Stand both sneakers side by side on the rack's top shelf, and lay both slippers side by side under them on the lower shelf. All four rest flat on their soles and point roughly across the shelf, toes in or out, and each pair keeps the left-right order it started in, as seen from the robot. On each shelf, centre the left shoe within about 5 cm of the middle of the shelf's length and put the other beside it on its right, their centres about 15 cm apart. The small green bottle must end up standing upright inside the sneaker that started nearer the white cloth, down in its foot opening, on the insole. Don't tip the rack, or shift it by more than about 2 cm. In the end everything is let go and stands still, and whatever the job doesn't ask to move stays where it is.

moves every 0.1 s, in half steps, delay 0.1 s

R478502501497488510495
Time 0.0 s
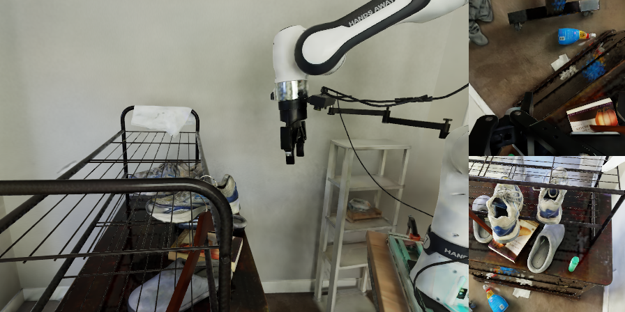C516 R548555426516598494450503413088e638449379

R456504500495474521495
R437508498492462530491
R428510495490458534495
R425512494488456535491
R423512495489454537495
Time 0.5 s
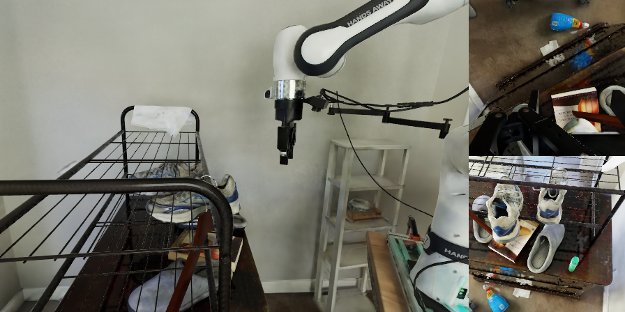C516 R539556426503600493468494405078e637449380

R422512497489454537490
R422512497491454536494
R422510497491454536490
R420510498491454536495
R418508499489454537492
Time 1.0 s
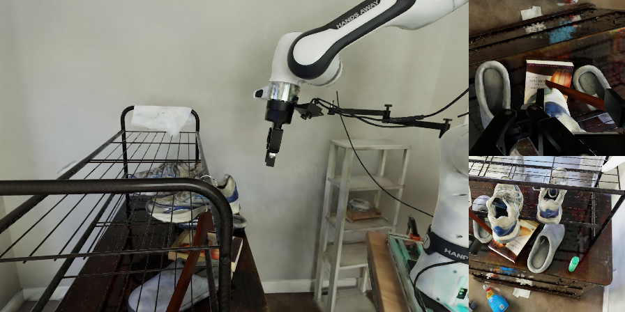C516 R526558425484598485498484401062e634449384

R415506501492454537495
R413506505492454537491
R411506506492454537495
R414506507494456536491
R419506511496462532495
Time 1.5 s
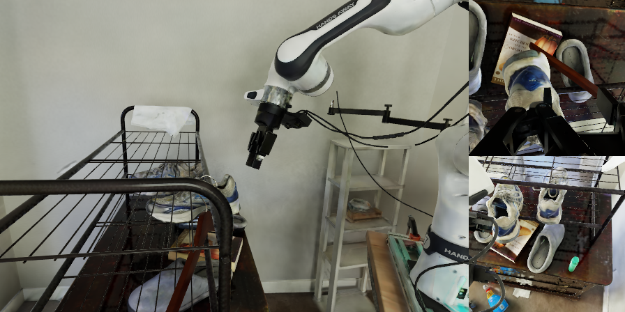C516 R514559424469591471529480406051e627449388

R428504509497468527500
R447502508498478518500
R455500505499480516495
R460496502498482514495
R461494501496482515500
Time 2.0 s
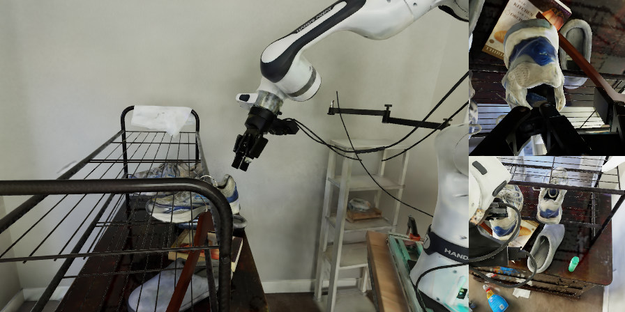C516 R505561425464587466544484412043e619450390

R466494500495482513500
R466496500495482513500
R467496499495484513500
R470496499495486511500
R476494500496490508500
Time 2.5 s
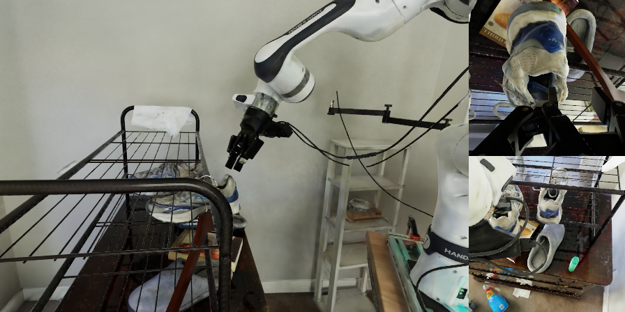C516 R501561425461584462552486416043e615451391

R481494501496492505500
R486492500496494505500
R487492499496494505500
R489492498496496505500
R489492498496496505500
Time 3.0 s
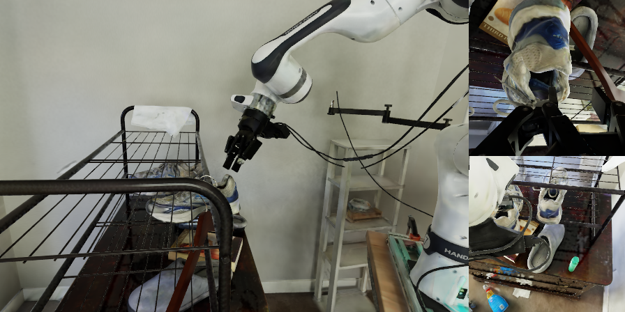C516 R500561425461583461554487417043e614451392

R490492500
R493496500
R496498501
hold
hold
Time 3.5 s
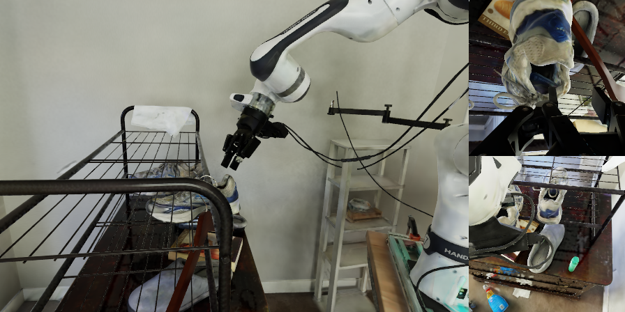C516 R499560425460582459556487418043e613452392

hold
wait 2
R493522490
R483544480
R478566472500502497500
R471582469
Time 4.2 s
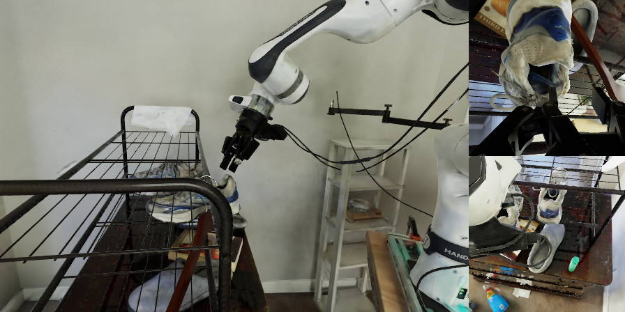C516 R498563422460581457556485419043e610453392

R470584475506504498500
R469578478507504500500
R475564486507504500500
R479552491506502501500
R480538497506502501500
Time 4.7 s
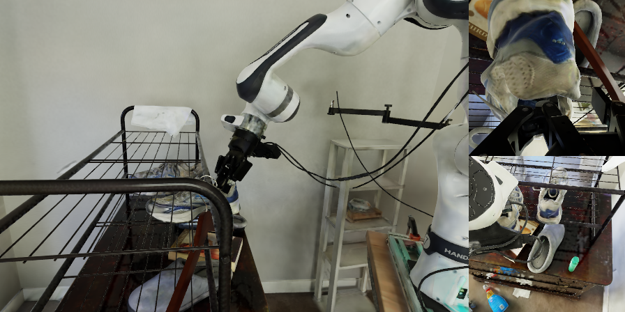C516 R494576416461582457555483418043e602455392

R484528502506504501500
R486518505507504503500
R489510505507504503500
R492506506507502503500
R495504506506502501500
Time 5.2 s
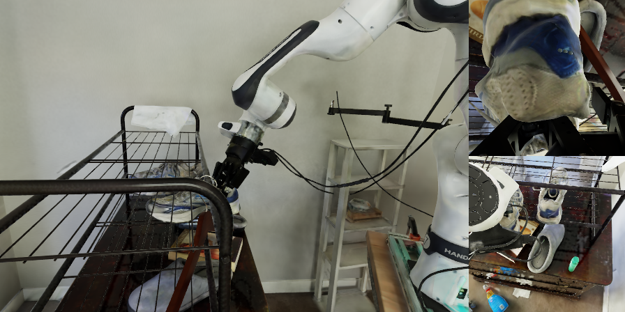C516 R492579416461581457555484418043e599457393

R495504506506504501500
R495506506506504501500
R496506505506502501460
R498506501504502499460
R503506500502502499461
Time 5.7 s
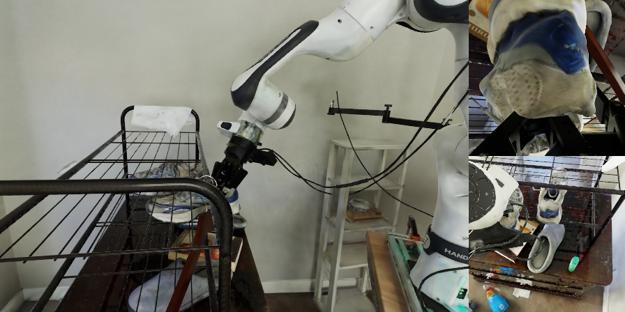C516 R491580416460582460555486418030e598457392

R504506499500502500470
R506504501499502498479
R504504499499500498482
R510484500499500498483
R513464501499500498483
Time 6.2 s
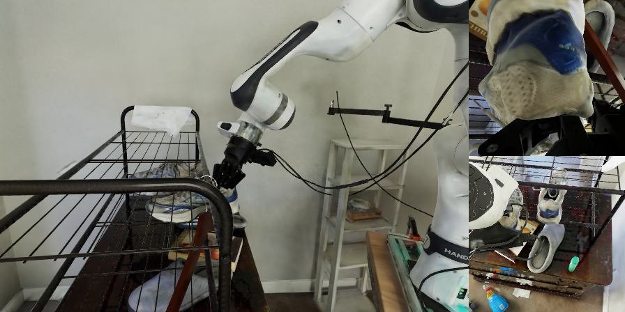C516 R491580417460582460554487417017e598457392

R514466500
R513468498
R515470497
R515474497
R515474497
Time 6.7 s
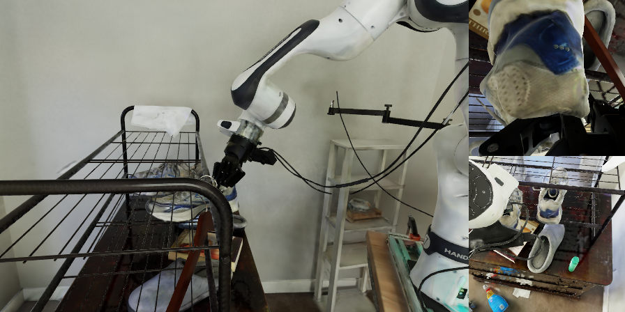C516 R491579417459582461554487417015e599456392

R515474497
R514476495
R511480495
R508488494
R505496497
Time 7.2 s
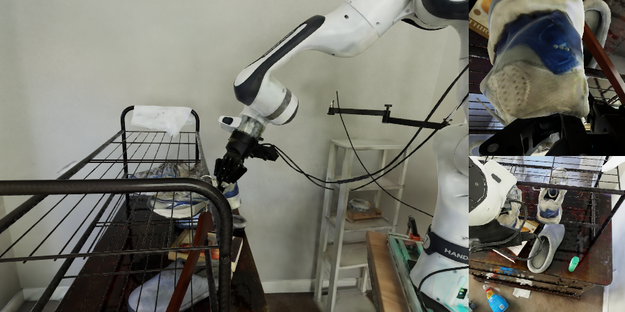C516 R492575417460583461554487417015e602455392

hold
R499506498
R497506500
R496504501
R494504502
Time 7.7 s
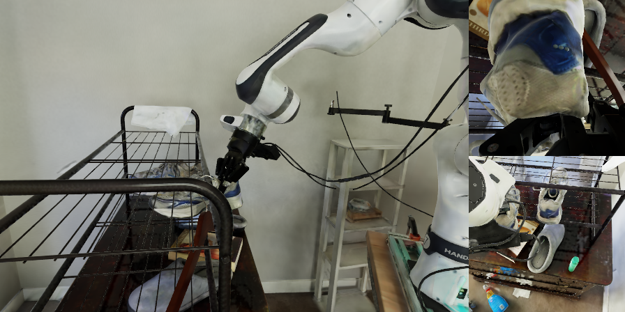C516 R493575416460583460554486417015e604454392

R494504502
R523498505503504498490
R553490506505508497490
R582484508507512493490
R575478509508512497490
R581470507509514499490
R586466508510514497490
R597466510512516496490
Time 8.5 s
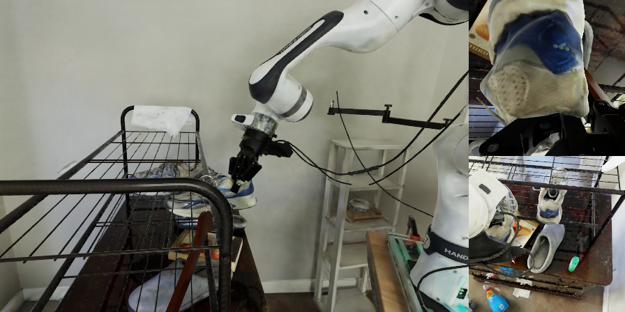C516 R505574418463585463549485414015e613452391

R579470508510514497490
R579464505509514499490
R582458506507516500490
R589454508509518499490
R571460506508514501490
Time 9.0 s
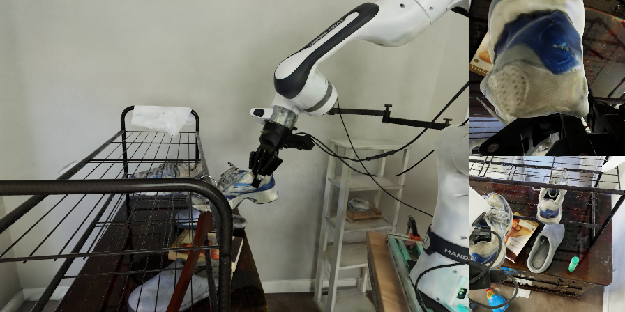C516 R520569419465588469542485411015e629449387

R582444506508518501490
R593428503507520500490
R594400502506520501490
R588376496504516502490
R563354495503512508490
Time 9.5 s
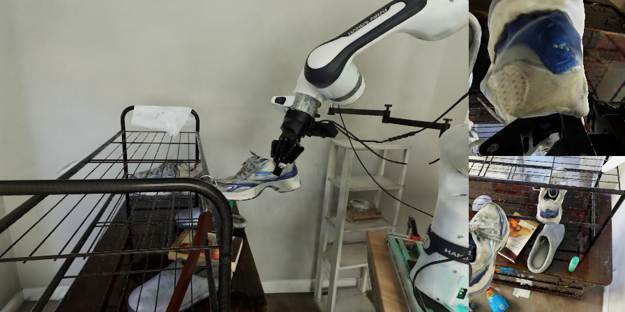C516 R535557421465590475533486406015e649451380

R541342493503508510490
R517342490501504512490
R501344492500502510490
R469372488500502510490
R442400484500502507490
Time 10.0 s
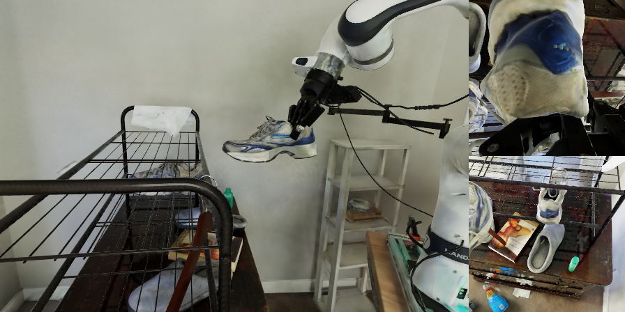C516 R540530420458587475530488405015e665456371

R417444476499504506490
R400474466
R385492462496502505490
R373502465497504507490
R369504467496506508490
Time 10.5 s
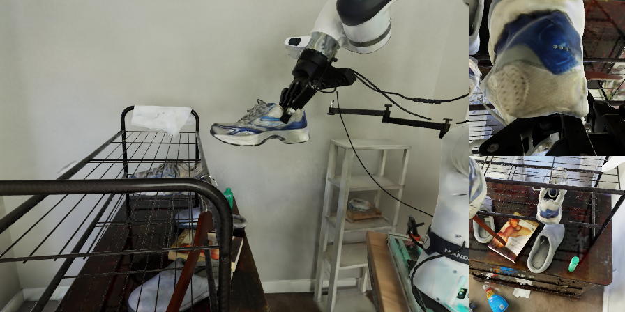C516 R529525414457587477529489405015e661454372

R368506469497506510490
R392500479497504510490
R392500479497504510490
R389498475497506510490
R379498471497506510490
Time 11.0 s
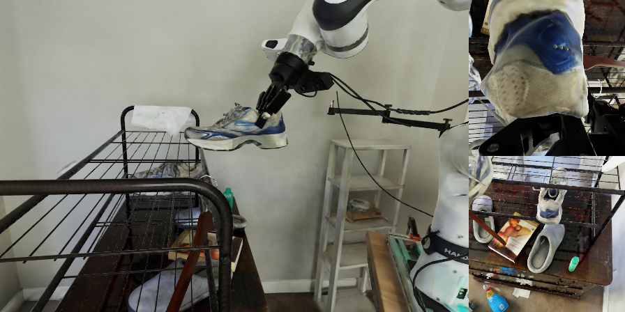C516 R514527409456587477528489405015e650450377

R396498473497506510490
R391498474497506507490
R386498478497506507490
R377498475497506510490
R392496479497506510490
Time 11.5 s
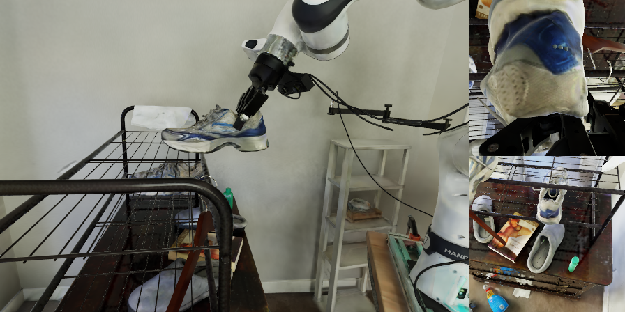C516 R500528405455586478526489404015e639449380

R389498478497506510490
R386498478497506507490
R375496476497506507490
R392496479497504507490
R387498479499504508490
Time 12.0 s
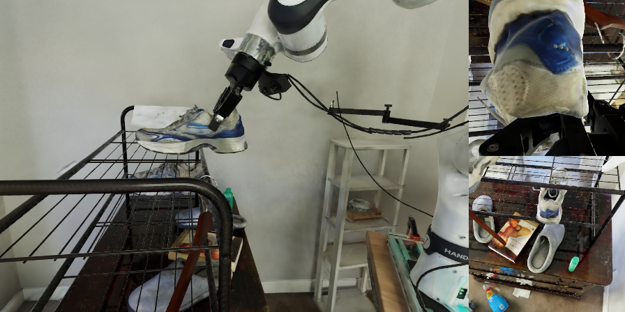C516 R485529401454586478524488404015e627449382

R387498482500506507490
R387498482500506507490
R394498482500506507490
R406506485502504506490
R420512491502504506490
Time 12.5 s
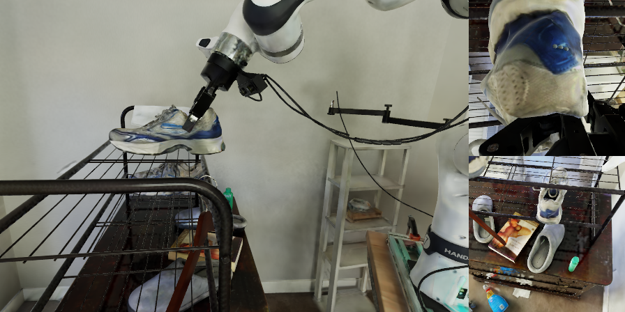C516 R472530398453585478522487403015e616450384

R431516492503504505490
R445512495502502506490
R455512495
R463510497502502506490
R468512496502502506490
